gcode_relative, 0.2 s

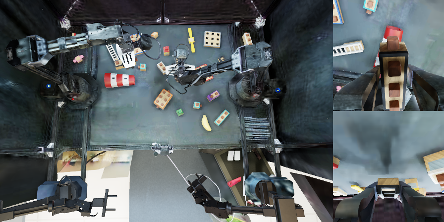R 141 -82 45, 68 3 -73, -1 100 3, 31. L 76 164 226, 0 3 -100, -95 -30 -1, 31. Camera -310 -5 1035, 19 -1 -98, -1 -100 1

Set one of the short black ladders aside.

T1 G91 G1 X3.5 Y-2.2 Z-8.1 A-0.4 B-0.9 C-0.2 S19.0
T2 G91 G1 X0.6 Y0.0 Z0.6 A0.0 B0.0 C0.0 S19.1
